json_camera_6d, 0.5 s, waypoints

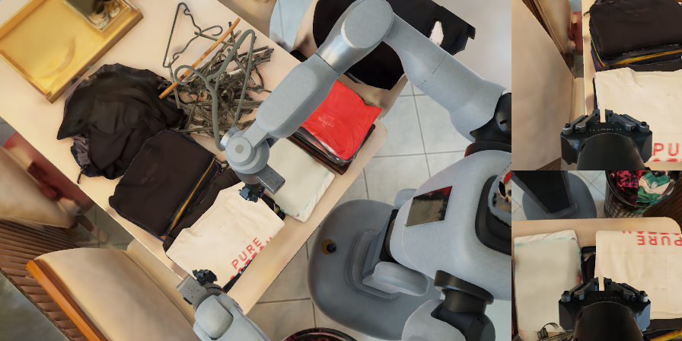R 5 81 1209, 7 43 90, -68 68 -27, 10. L -170 275 1153, -33 -10 94, 68 -71 17, 10. Camera 1335, 1 -26 -97
{"right": {"position": [0.005, 0.081, 1.209], "rotation": [0.728, 0.598, -0.336, -0.682, 0.679, -0.270], "gripper": 0.010}, "left": {"position": [-0.170, 0.275, 1.153], "rotation": [-0.651, -0.695, -0.306, 0.682, -0.712, 0.167], "gripper": 0.010}}

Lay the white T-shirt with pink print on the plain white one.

{"right": {"position": [-0.001, 0.082, 1.174], "rotation": [0.731, 0.592, -0.339, -0.679, 0.679, -0.279], "gripper": 0.000}, "left": {"position": [-0.162, 0.260, 1.121], "rotation": [-0.654, -0.693, -0.303, 0.685, -0.713, 0.150], "gripper": 0.000}}
